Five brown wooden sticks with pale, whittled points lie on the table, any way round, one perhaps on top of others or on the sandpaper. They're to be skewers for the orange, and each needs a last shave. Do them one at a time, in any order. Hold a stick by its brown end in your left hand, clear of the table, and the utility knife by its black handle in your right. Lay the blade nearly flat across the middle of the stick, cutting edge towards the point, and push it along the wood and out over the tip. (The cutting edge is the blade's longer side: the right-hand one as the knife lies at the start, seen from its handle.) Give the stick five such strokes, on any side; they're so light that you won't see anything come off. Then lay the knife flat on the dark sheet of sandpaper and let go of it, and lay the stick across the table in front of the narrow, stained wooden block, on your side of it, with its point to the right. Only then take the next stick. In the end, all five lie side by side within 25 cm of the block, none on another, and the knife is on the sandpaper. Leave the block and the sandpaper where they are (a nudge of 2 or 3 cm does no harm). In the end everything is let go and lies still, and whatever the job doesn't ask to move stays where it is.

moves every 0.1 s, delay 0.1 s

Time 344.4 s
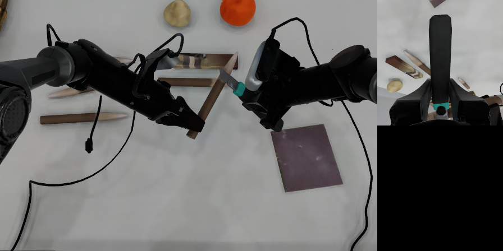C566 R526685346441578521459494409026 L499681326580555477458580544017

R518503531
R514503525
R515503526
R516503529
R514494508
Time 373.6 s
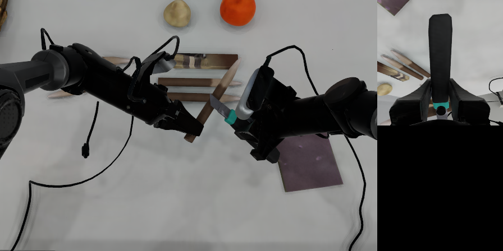C566 R518683325442579520455490411026 L499678323582552476460582542017

R508510522
R517506533
R518502530
R520502529
R520503529
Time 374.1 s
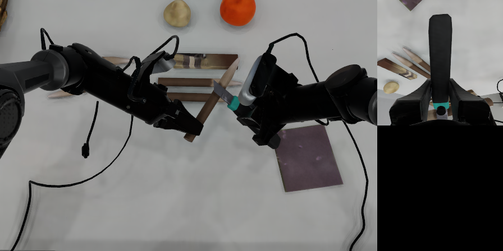C566 R523684336442579523454492411026 L499678324582553477459581541017

R517503525
R518505528
R518506530
R515506525
R516506526
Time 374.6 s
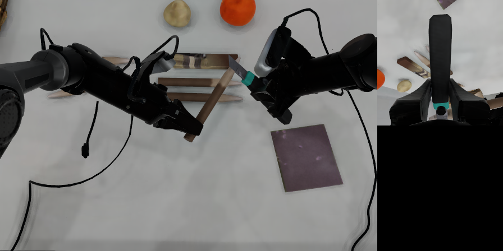C566 R530684350442578523454492411026 L499678324582552477460582542017

R517506528
R514495507
R510485484
R497487465
R487492458
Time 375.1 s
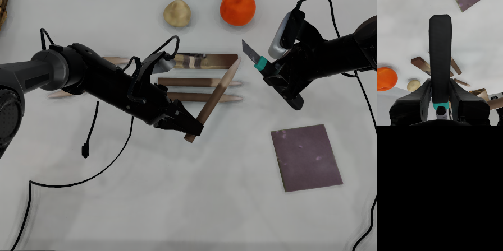C566 R535680352443579522454491412026 L499678323582552477460582542017

R483499459
R478504462
R477506464
R477507465
R477508465
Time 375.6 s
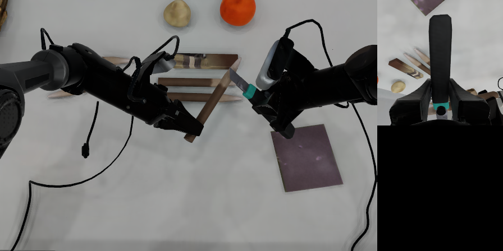C566 R526681335442579520455489412026 L499678323582552477460582542017

R476510465
R477511467
R485513485
R494515504
R508510522
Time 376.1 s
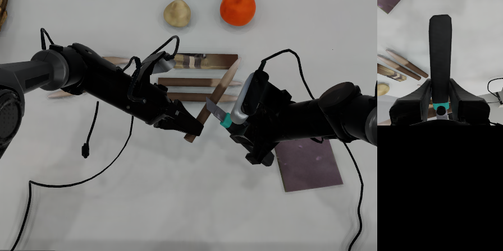C566 R518684326442579520455490411026 L499678323582552477460582542017

R517506533
R518502530
R520503530
R520503529
R517503525
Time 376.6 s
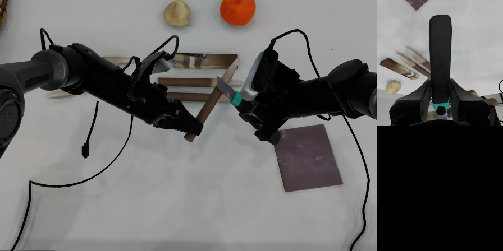C566 R524684339442578522455492411026 L499678324582553477459581541017

R517505526
R515506524
R514506522
R511506516
R509505512
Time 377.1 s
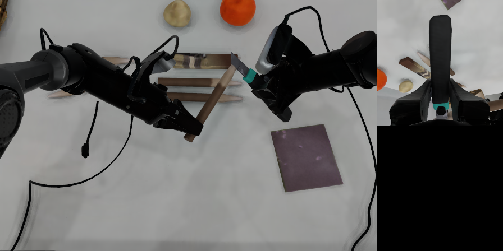C566 R530684350442579522454492411026 L499678324582552477460582542017

R507505510
R507505509
R507506508
R506506507
R505505507
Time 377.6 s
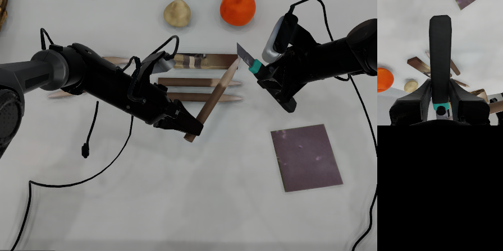C566 R532684355442579522455491411026 L499678323582552477460581542017

R505505507
R505504506
R504504503
R503504501
R502504499
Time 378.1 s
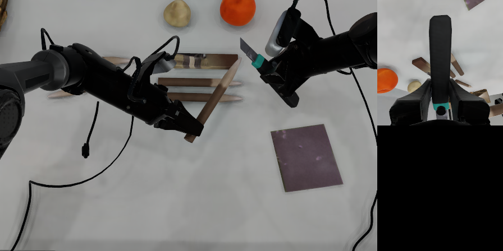C566 R534685357442579522455491411026 L499678323582552476460582542017

R501504499
R501504499
R501504499
R501503499
R500502499
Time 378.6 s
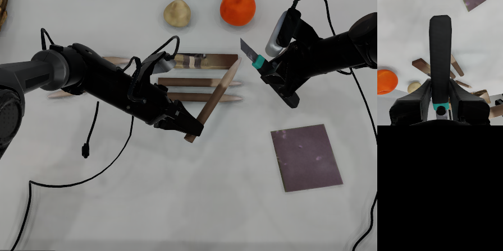C566 R534685357443579521454490412026 L499678323582552476460582542017

hold
hold
R503504494498501497490
R507507489496503495490
R513513480492506491490
R517516473490508488490
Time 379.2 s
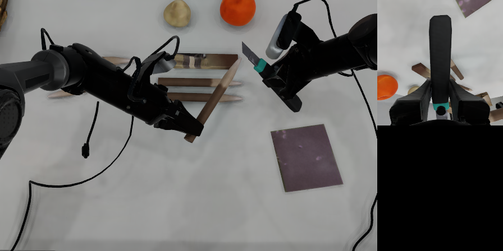C566 R536688354447583518451487414026 L499678323582552476460582542017

R519516469489510485490 L499503502504501502490
R519516468489510484490 L497505505507502504490
R520517467489511483490 L495510509512505507490
R521518468490511483490 L493513512516508509490
R521519468491512483490 L492514514519511510490
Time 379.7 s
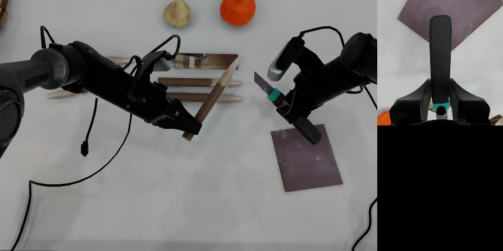C566 R544695340468594507437484424026 L497680326578558479458575550017

R521519468491512482490 L492515514519512511490
R520520469492511483490 L492517514519513511490
R520520470493510483490 L491518514519513512490
R516519476495509486490 L491519514518514512490
R513518480497507488490 L491520514517514513490
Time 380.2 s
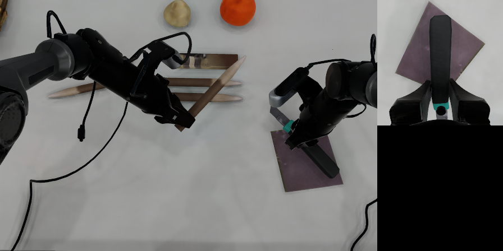C566 R552702327491600496423491437026 L493685332566573484459553574017

R508518486498505492490 L491521514516514513490
R505519490499502495490 L491521515516515513490
R502518494 L490522515515515513490
R500518496 L490521515515516513490
R500513497 L491522515514516514490
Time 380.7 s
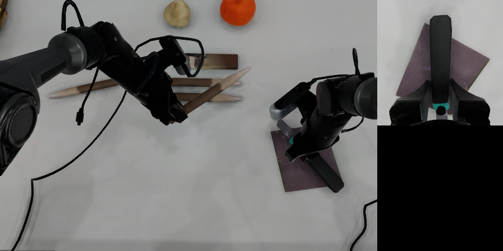C566 R555708324498600495419495442026 L489692338551585489469530591017

R499508497 L491522516514516514490
R499504496500499499528 L491522516513517514490
R499503496500499499528 L490522516513517514490
R499503496500499499522 L490524516512517514490
R499503496 L491525516512517515490
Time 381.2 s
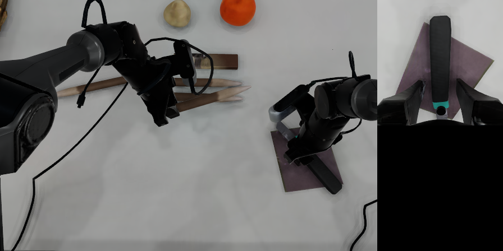C566 R554709324498600495419496442052 L485699344533594495488510599017

R499497497 L492526515510516513490
R500491498 L494525513508514511490
R500488499 L495522511506511509490
R500485500 L497519507504507506490
R500485499 L499516504503504503490
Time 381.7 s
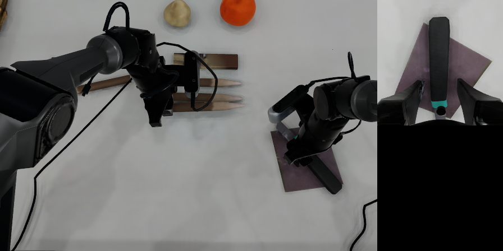C566 R554708323499600495419496441052 L482707348519598499504500600017

R500485500 L501515503502503501490
R500486501 L501514502502502501490
R499486501 L501514501
R499485502 L501514501
R499486503 L500513500
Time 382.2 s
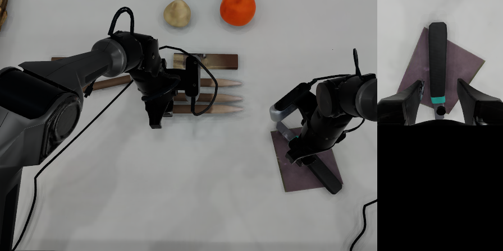C566 R555704322499600494419496441052 L482710349519598501505498600017

R499489504 L500510500
R499492504 L500508500
R499493504 L500507499
R499494504 L500506500
R499494504 L500506499
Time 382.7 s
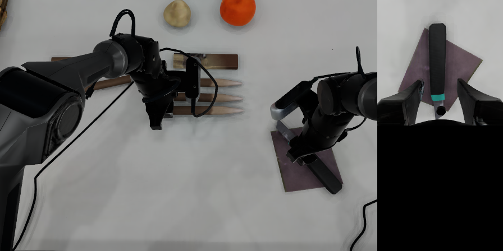C566 R554703322499600494419496441052 L482712350519598501505498600017

R499495503 L500505499
R499497502 L500504499
L500502499
hold
hold
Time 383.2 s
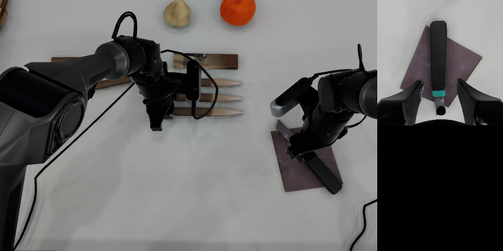C566 R554701323499600495419496441052 L482713350518598501506498600017

hold
L500500499500500500514
L500500499500500500512
L500500499500500500509
L500500500
hold
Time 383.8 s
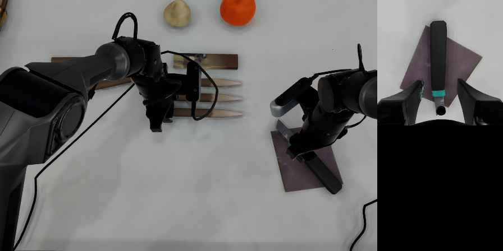C566 R554701323499600495419496441052 L482713349518598501506498600028

hold
L500487501
L499474501499499500500
L497469502498491500500
L496468504497484500500
L494475506496478499517
L492481507495475499517
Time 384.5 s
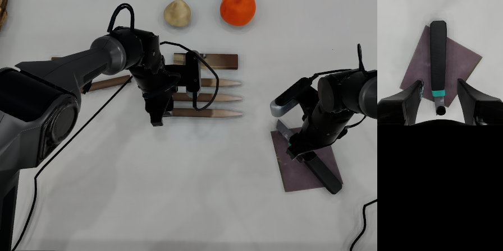C566 R554701323499600495419496441052 L482705349518598501495500600036

L491486507495474499508
L491488508496474500500
L491489508496474500500
L491489509496474499500
L491490508496474499500
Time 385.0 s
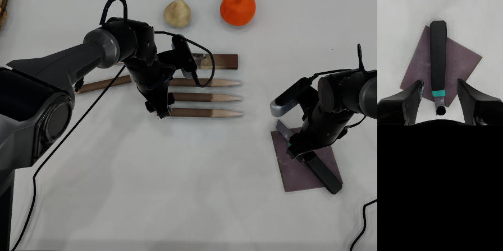C566 R554701323499600495419496441052 L479703351516599501461506592044

L491490508496474499500
L491491509496474499500
L491491509496474499500
L491492509496474499500
L491493508496474500500
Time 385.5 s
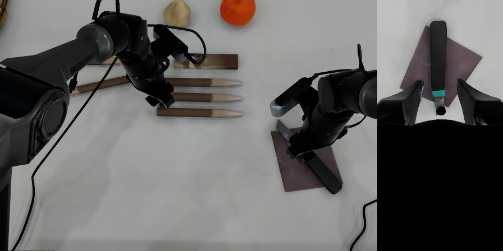C566 R554701323499600495419496441052 L477702353516599501432510573044

L491494507496474500500
L491495507496474500500
L490496507496474500500
L490497508496473500500
L490497507496473499500
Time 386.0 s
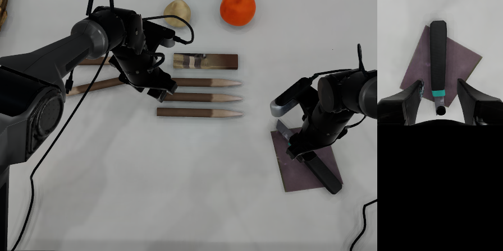C566 R554701323499600495419496441052 L475701354515599502412513545044

L490498507496474499500
L490499507495474500500
L491499507495474500500
L491499506495474500500
L490499506496474500500
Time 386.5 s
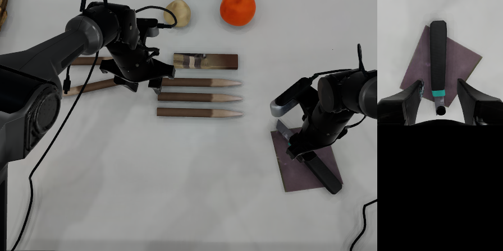C566 R554701323499600495419496441052 L472701356514599502402514511044

L490499506496474500500
L490499507496474500500
L490500507496474499500
L490500506495474499500
L489500506495474500500
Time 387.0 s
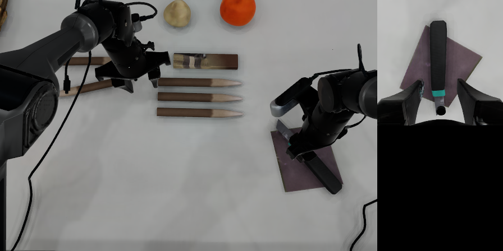C566 R554701323499600495419496441052 L470701358514599502404514477044

L489500507496474500500
L490500506496474500500
L490500506496474500500
L490500507496474500500
L490500507496474500500
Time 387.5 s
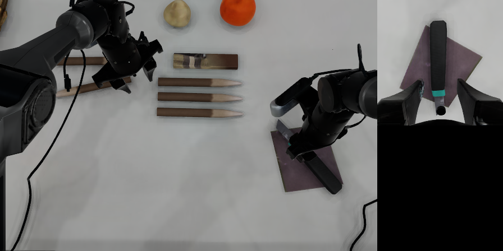C566 R554701323499600495419496441052 L468701361513599501418512444044

L489500506496474500500
L489500506496474500500
L489500506496474500500
L489500506496474500500
L489500506496474500500
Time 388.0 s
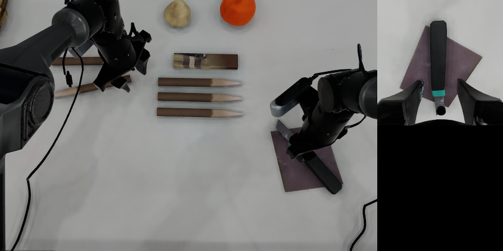C566 R554701323499600495419496441052 L466702363512599501442508419044

L489501506496474500500
L489501506496474500500
L489501506496474500500
L489501505496474500500
L489500505496474500500
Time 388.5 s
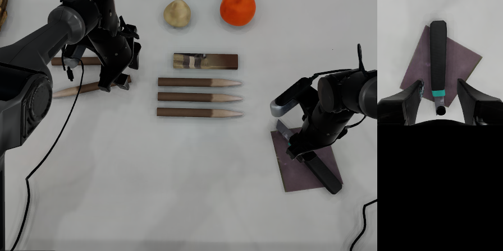C566 R554701323499600495419496441052 L463703366511599501473504404044

L489500505496474500500
L489501505496474500500
L489501505496474500500
L489501505496474500500
L490500504496477500500
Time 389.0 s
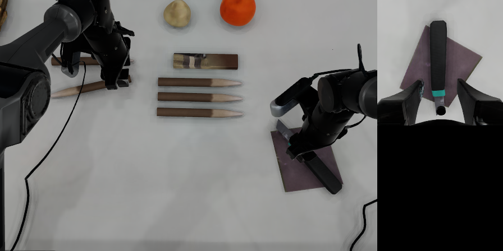C566 R554701323499600495419496441052 L461703368511599501507500400044

L491500504497481500500
L493500502498488501500
L494500501498493501500
L495499501499497501500
L496499500
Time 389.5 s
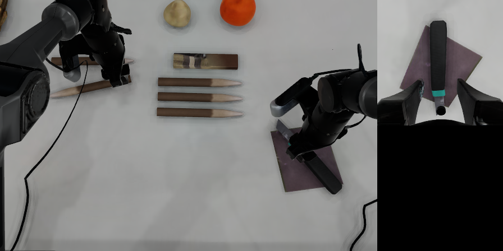C566 R554701323499600495419496441052 L459704369510599501522499402044

L496499500
L496499500
L496499500
L497499500
hold
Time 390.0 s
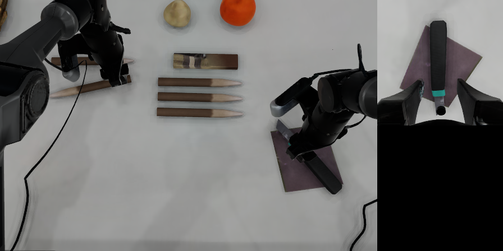C566 R554701323499600495419496441052 L458703369510600501523498403044

hold
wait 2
R500506501505500502500 L499510501500499499500
R500511502509500504500 L499519502
R500511502509501504500 L499519502
R500510502508501504500 L500519502
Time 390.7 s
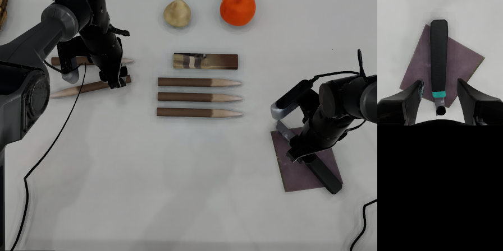C566 R554704323497600501420498440052 L457707369509600499524497403044

R499508502507501504500 L501517502
R500508502507501503500 L502517501
R501506501505501502500 L502513500
R502507501503501502500 L502508499
R502508500 L501504499
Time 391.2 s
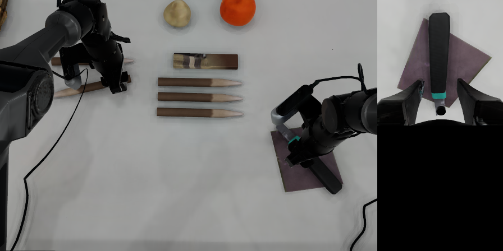C566 R553706324494599509420501440052 L457712369509600500525497403044

R502510499 L502503499
R503513497 L502503499
R504515496 L502502500
R504513496 L502502500
R504510496
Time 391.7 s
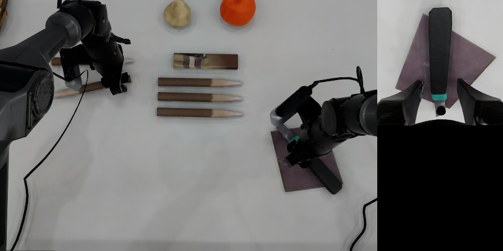C566 R553709325493599510420501440052 L457712369510600500524498403044

R504508496
R504507496
R504506496
R503506496
R503506496
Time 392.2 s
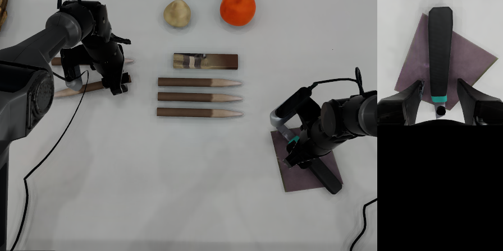C566 R553709325493599510420500440052 L457713369510599500524498403044

R503505496
R502503498
hold
hold
hold
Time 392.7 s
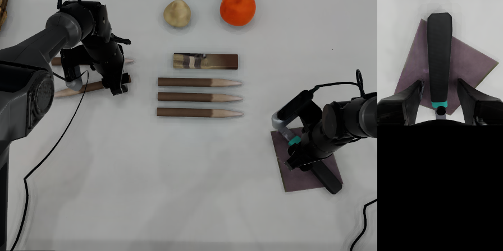C566 R554711324493599509419500441052 L457713369510599500524498403044

hold
R500499500500500500460 L500499500500500500460
R500500500500500500460 L500500500500500500460
R500500500500500500462 L500500500500500500471
R500500500500500500474 L500500500500500500484
R500499500500500500474 L500500500500500500484
